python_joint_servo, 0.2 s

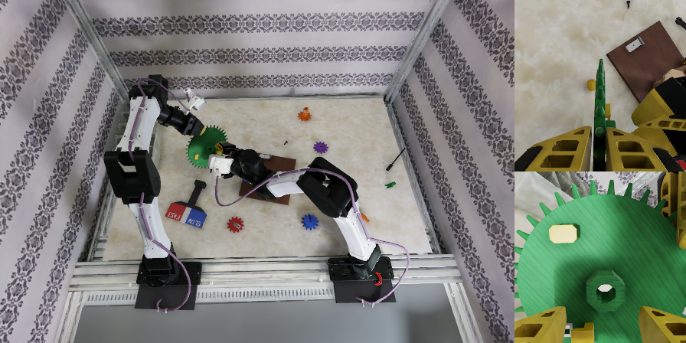R joints 52 126 70 47 0 -50, 376 161 130, 62 77 -16, 58 -31 75, 47. L joints 4 117 112 -74 40 41, 432 205 197, 17 -63 -76, -74 -59 32, 7. Camera -177 22 957, 50 0 -87, -2 -100 -1
right.servo_j([0.906, 2.193, 1.214, 0.819, 0.006, -0.877])
right.gripper.move(0.047)
left.servo_j([0.062, 2.041, 1.963, -1.287, 0.692, 0.723])
left.gripper.move(0.007)

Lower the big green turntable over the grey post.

right.servo_j([0.905, 2.191, 1.215, 0.814, 0.006, -0.876])
left.gripper.move(0.000)
